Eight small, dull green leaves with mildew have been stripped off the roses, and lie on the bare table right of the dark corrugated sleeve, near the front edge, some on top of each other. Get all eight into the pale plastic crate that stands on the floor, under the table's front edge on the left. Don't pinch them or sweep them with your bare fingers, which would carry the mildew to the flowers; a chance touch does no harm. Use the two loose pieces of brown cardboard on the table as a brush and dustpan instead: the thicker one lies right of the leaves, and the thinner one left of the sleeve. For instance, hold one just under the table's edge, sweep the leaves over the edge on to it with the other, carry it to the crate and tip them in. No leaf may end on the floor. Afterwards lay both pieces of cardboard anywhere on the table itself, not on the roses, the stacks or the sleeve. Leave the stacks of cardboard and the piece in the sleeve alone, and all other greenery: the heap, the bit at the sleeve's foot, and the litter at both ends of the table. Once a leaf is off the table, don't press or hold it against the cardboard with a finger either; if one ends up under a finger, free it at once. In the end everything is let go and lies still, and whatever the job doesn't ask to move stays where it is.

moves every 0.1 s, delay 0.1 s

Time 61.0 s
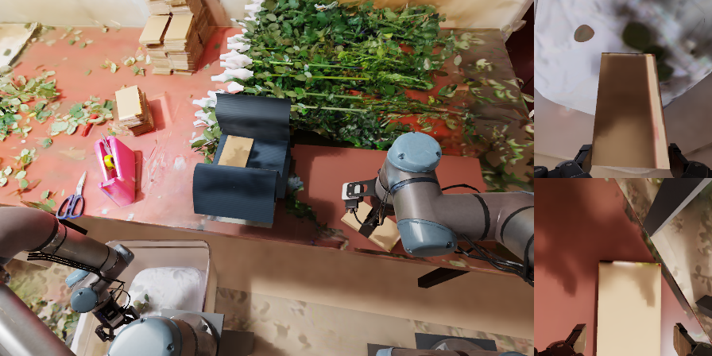C562 R547688315500600499435499424086 L335800245536571440586499551077

hold
hold
hold
hold
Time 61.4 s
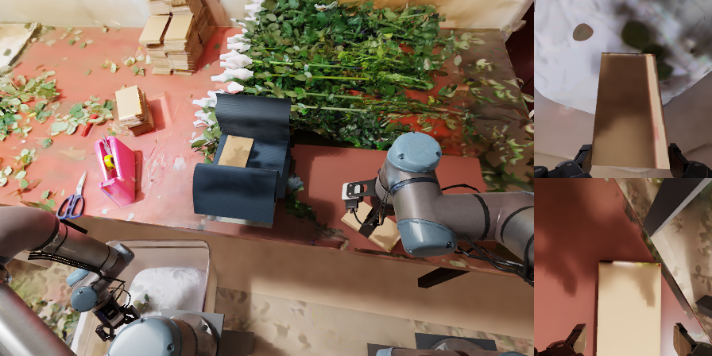C562 R547688315500600499435499424086 L336800246536570439586500551077

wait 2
L499497501501501500490
L498489505504501499490
L496476512508503496490
L493460520514504494490
L492443527519506491490
L493427533525509490490
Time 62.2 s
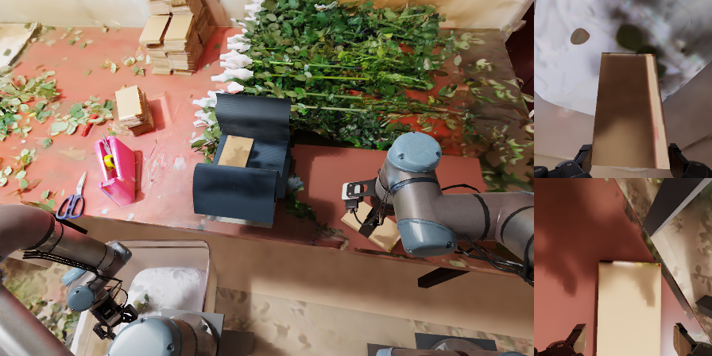C562 R547688315500600499435499424086 L335795248537573442587494549077

L495412537530512489490
L498400539535515489490
L503389539539518489490
L510382537542520491490
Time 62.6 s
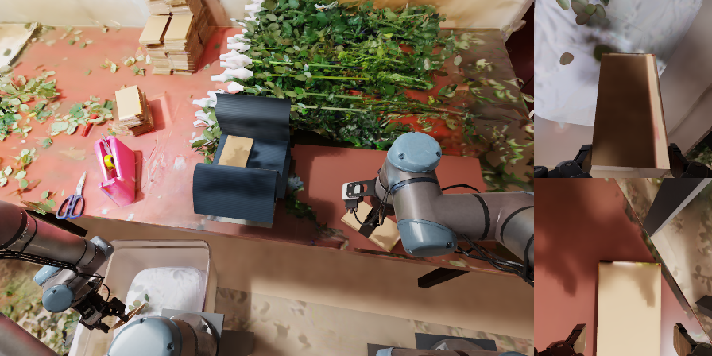C562 R547688315500600499435499424086 L334773258540582460590474535077

L517378535545523493490
L525376531547526496490
L532378527547528499490
L538383522547529502490
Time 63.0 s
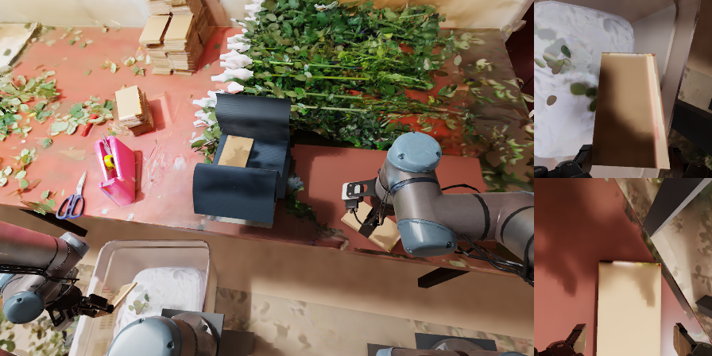C562 R547688315500600499435499424086 L337747265540590482592461509077

L543390518546530505490
L547399514544529508490
L549409511541528510490
L548421509538527512490
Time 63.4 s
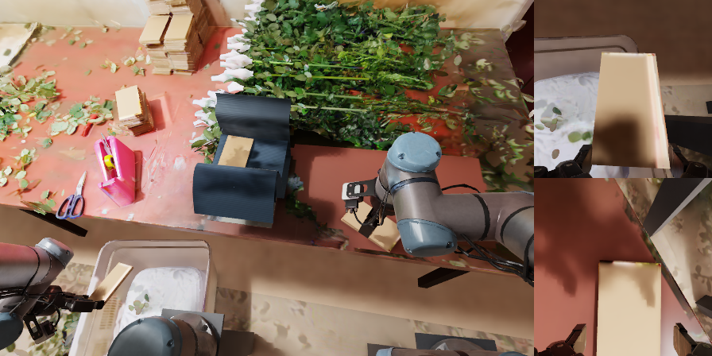C562 R547688315500600499435499424086 L348717271535593511590470468077

L545433507533524512490
L540446505528521512490
L533458503523517510490
L525470502516512508490
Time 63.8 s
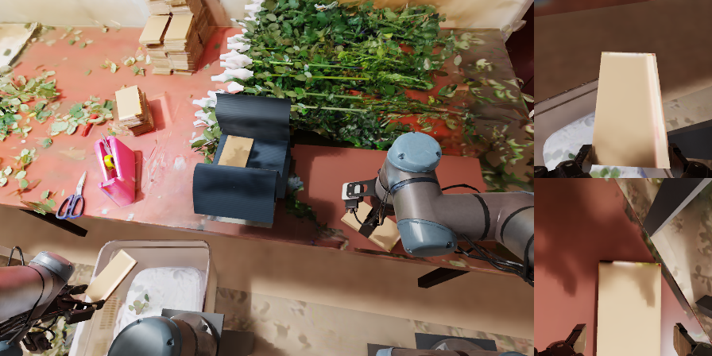C562 R547688315500600499435499424086 L359701272530591530583491446077

L516481501511508505490
L509489501506504503490
L505494500503502502490
L502497500
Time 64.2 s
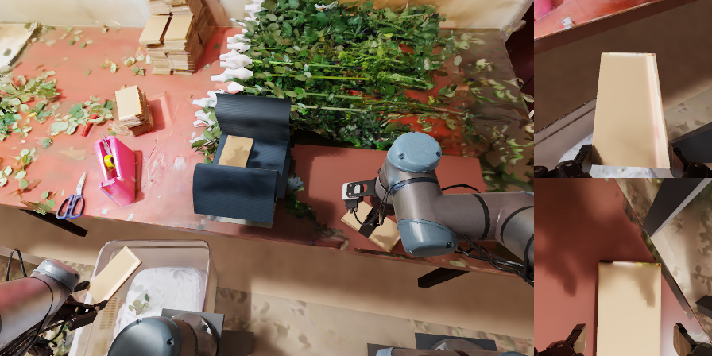C562 R547688315500600499435499424086 L362697273528589535580498440077

hold
hold
hold
L502496504500502500490
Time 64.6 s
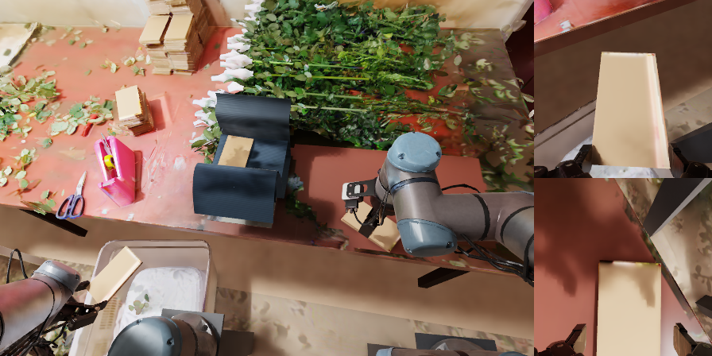C562 R547688315500600499435499424086 L363697273528589536580500440077

L507486514500506500490
L517472527500513500490
L529455540500521500490
L544440548500527500490
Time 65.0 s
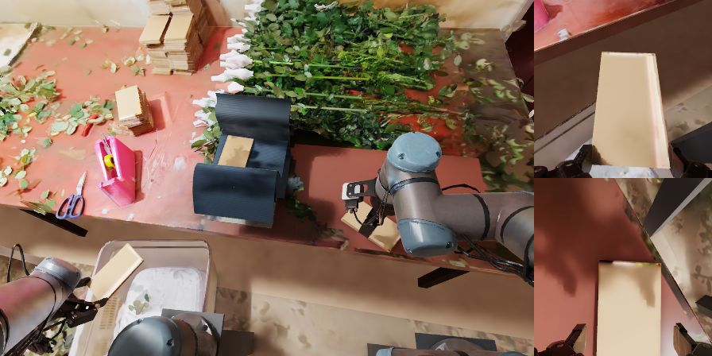C562 R547688315500600499435499424086 L364694275529589535577500436077

L558430549500532500490
L568425543500534500490
L572426532500533500490
L567434521500530500490
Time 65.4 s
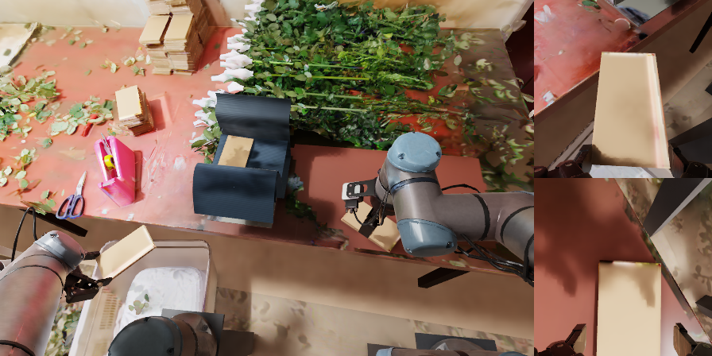C562 R547688315500600499435499424086 L379676288538589525556500417077

L554449511500523500490
L537466505500515500490
L522480502500509500490
L511490501500505500490
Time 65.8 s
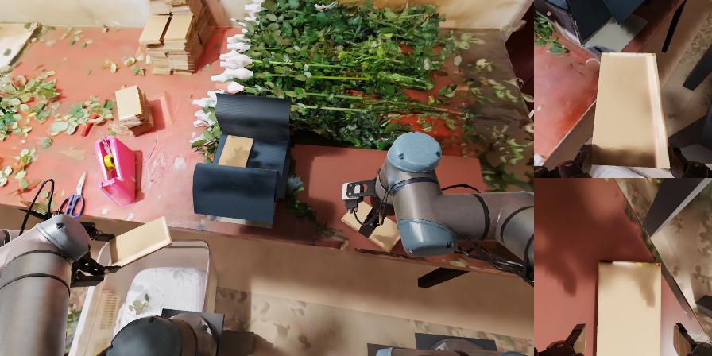C562 R547688315500600499435499424086 L390665291541589519541500409077

L505495501
L502497501
hold
hold
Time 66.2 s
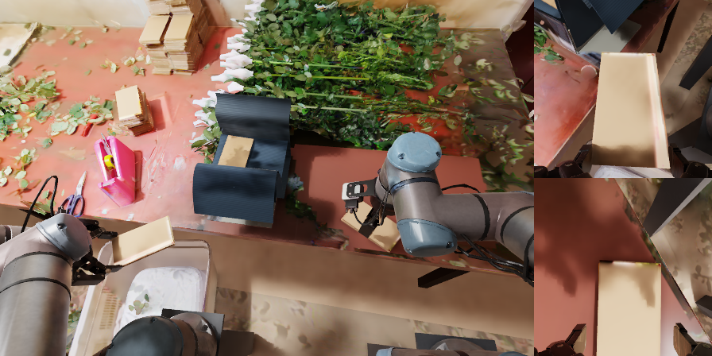C562 R547688315500600499435499424086 L392663291542589517538500407077

hold
hold
L499500502500502500490
L497500509500507501490
L495500520499516502490
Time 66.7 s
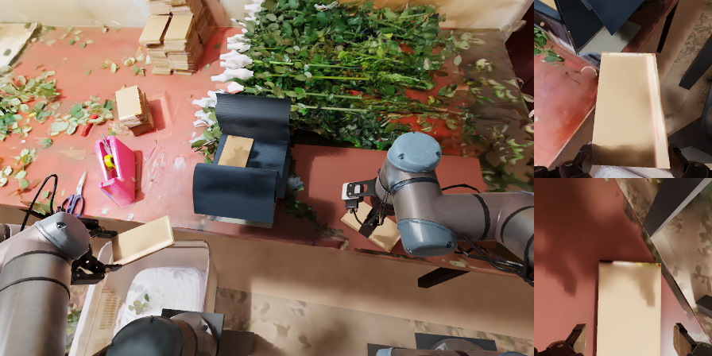C562 R547688315500600499435499424086 L392663292542589517537500407077

L493501534499527503490
L492503549499538504490
L494507564499548504490
L497513578499556504490
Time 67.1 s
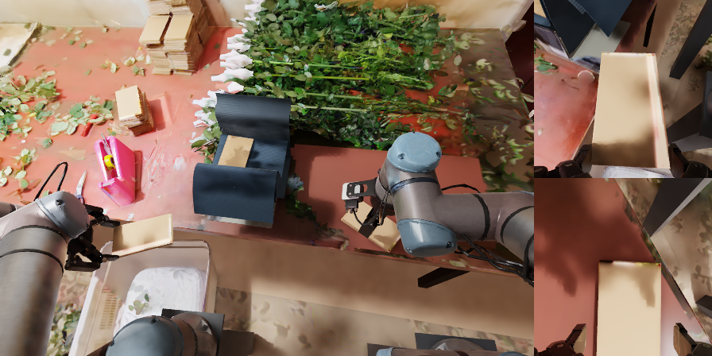C562 R547688315500600499435499424086 L390663301542590506513500401077

L503521589499563503490
L511530597499568502490
L519539601498570500490
L528547600497570498490
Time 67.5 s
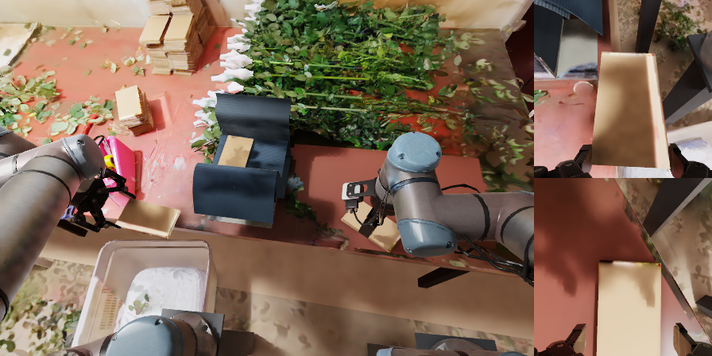C562 R547688315500600499435499424086 L391668322537591484461499408077

L535553595496567497490
L539556586495563496490
L540555574495555495490
L536549559495546496490
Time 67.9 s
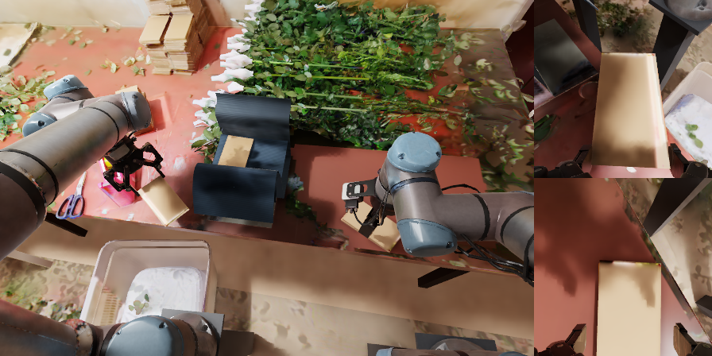C562 R547688315500600499435499424086 L398680345524590463418499442077

L528538542496534496490
L519526527497522498490
L511516515498512499490
L506509507499506499490
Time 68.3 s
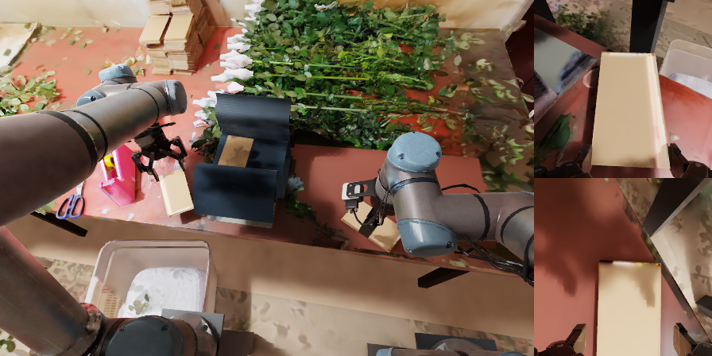C562 R547688315500600499435499424086 L404688355516588456406500465077

L502505503
L501503501
hold
hold
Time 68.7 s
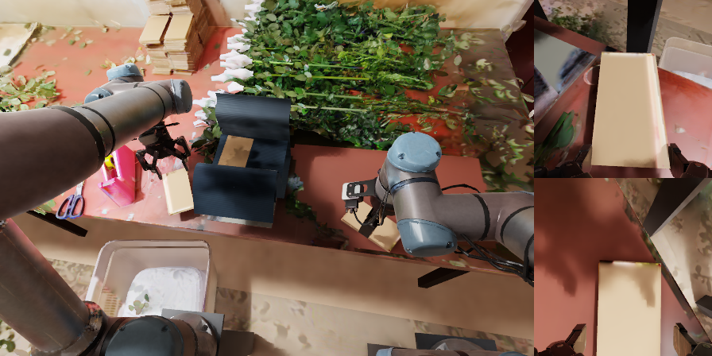C562 R547688315500600499435499424086 L405689356515588454405500468077

hold
L500506500
L500512500
L500512499
L500516498
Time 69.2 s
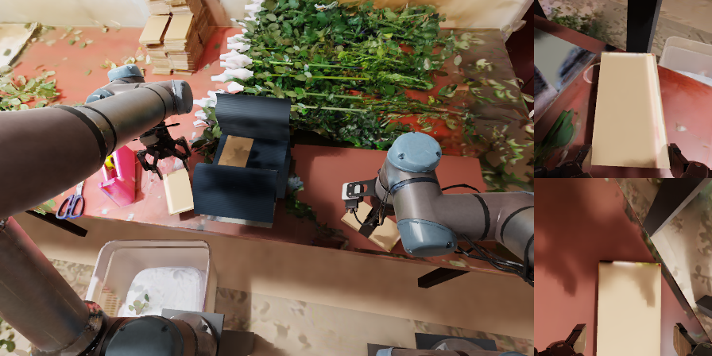C562 R547688315500600499435499424086 L405691356515588454405500469077

L500517498
L500517499
L500516499
L499513499
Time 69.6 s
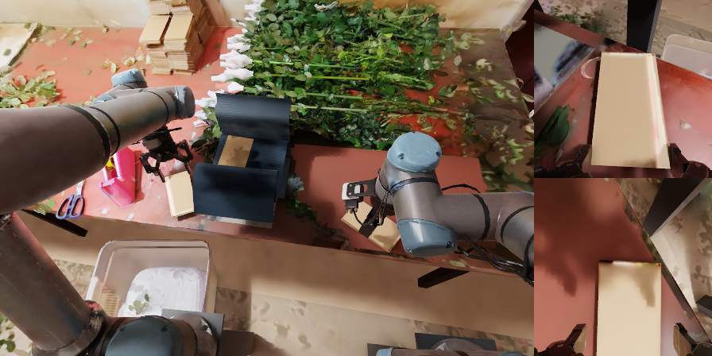C562 R547688315500600499435499424086 L405695356515588454405500469077

L499510499
L500507499
L500505499
L500503499500500500514
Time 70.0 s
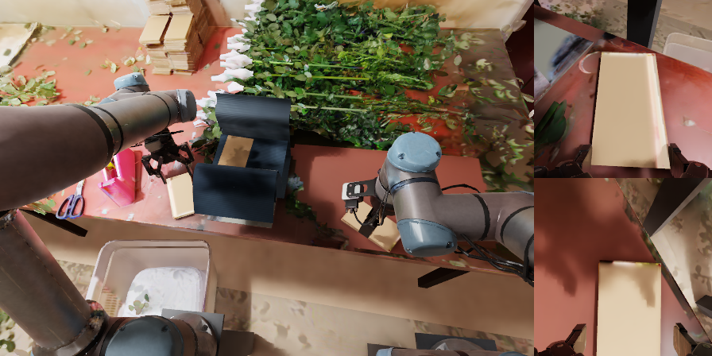C562 R547688315500600499435499424086 L405697356515588454405500469077

L500502498500500500510
L500501498500500500510
L500500498500500500510
L499500499500500500510
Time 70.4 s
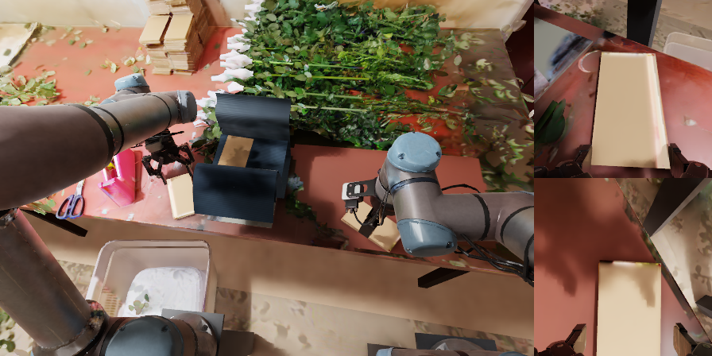C562 R547688315500600499435499424086 L405698356515588454405500469088

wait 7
L500494500
L500488500
L501482500
L501478501
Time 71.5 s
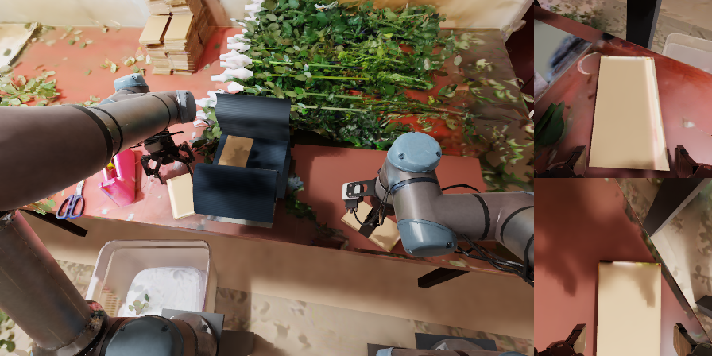C562 R547688315500600499435499424086 L405696356515588454405500469087

L501476501
L501476501
L501475501
L501478501
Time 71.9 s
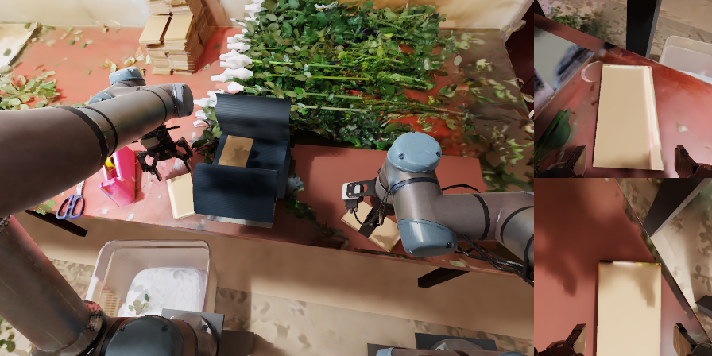C562 R547688315500600499435499424086 L405690356515588454405500469087

L501484500
L501490500
L501495500
L501497501
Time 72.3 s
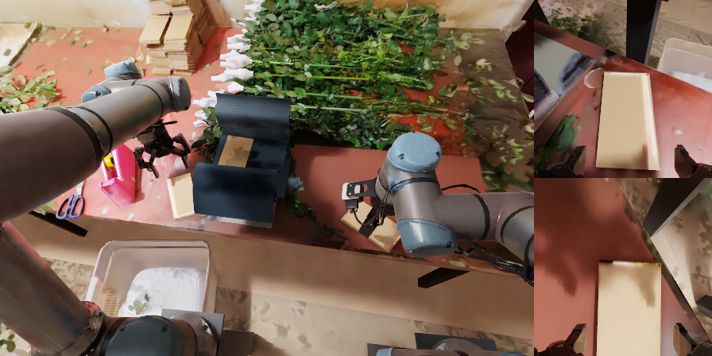C562 R547688315500600499435499424086 L405687356515588454405500469087

L501499501
hold
hold
hold
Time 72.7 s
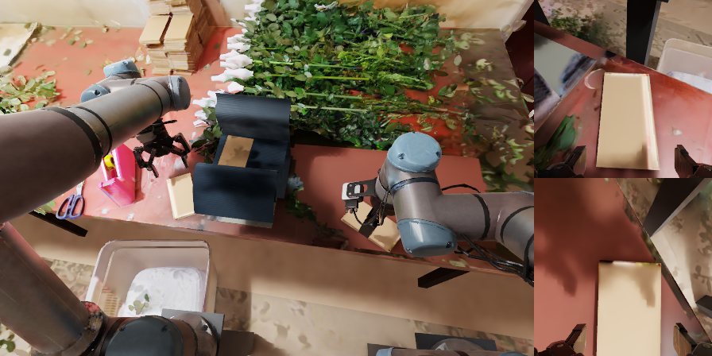C562 R547688315500600499435499424086 L405686356515588455405500469087

hold
hold
hold
hold
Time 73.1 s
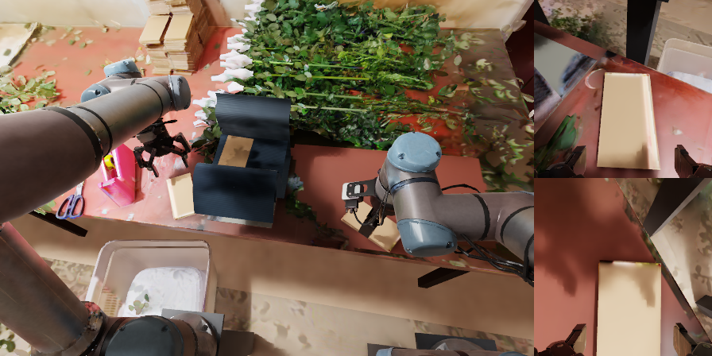C562 R547688315500600499435499424086 L405686356515588455405500469087

hold
hold
hold
hold
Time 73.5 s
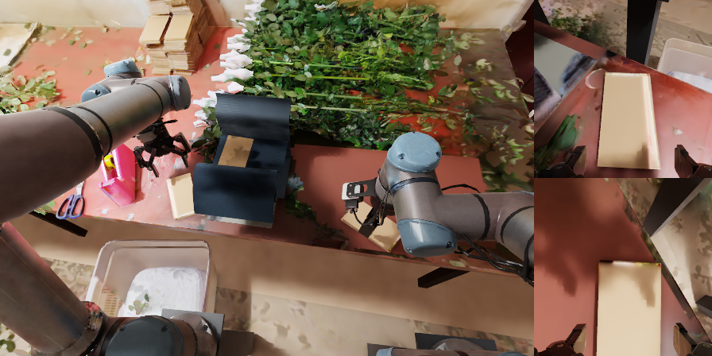C562 R547688315500600499435499424086 L405686356515588455405500469087

hold
hold
hold
hold
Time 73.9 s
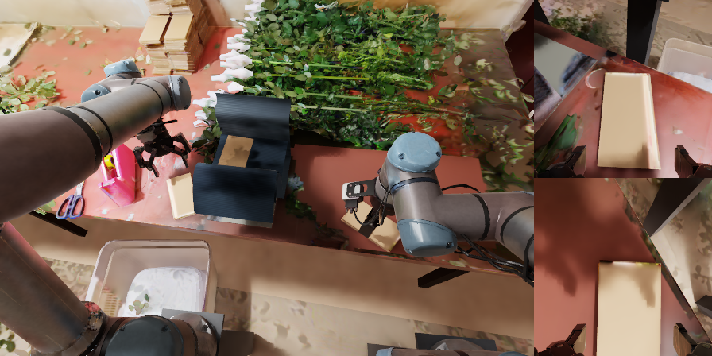C562 R547688315500600499435499424086 L405686356515588455405500469087

done
